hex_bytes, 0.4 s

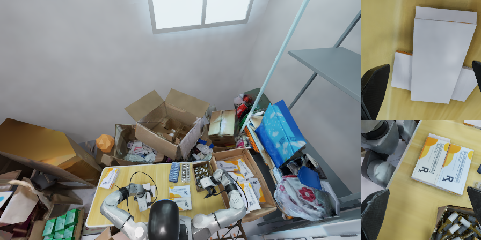R 101 932 255, -64 70 -31, -42 2 91, 81. L -268 1057 244, 5 100 -1, -96 4 -28, 81. Camera 1125, -2 74 67, 100 3 0

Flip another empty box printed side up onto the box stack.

8008008008008008000007E584080A7EB7F0861000
